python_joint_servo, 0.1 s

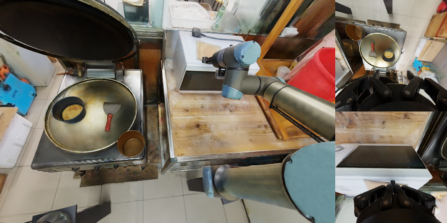R joints 76 -93 122 -164 -86 -3, 596 -398 289, 70 -9 -71, 14 99 1, 0. L joints 72 -126 112 -104 -83 -16, 380 457 419, 47 -2 -88, 1 100 -2, 88. Camera 76 6 763, 46 -21 -87, -22 -97 11
right.servo_j([1.334, -1.625, 2.135, -2.870, -1.508, -0.055])
right.gripper.move(0.000)
left.servo_j([1.250, -2.194, 1.962, -1.824, -1.451, -0.274])
left.gripper.move(0.088)

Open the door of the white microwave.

right.servo_j([1.334, -1.630, 2.150, -2.882, -1.508, -0.056])
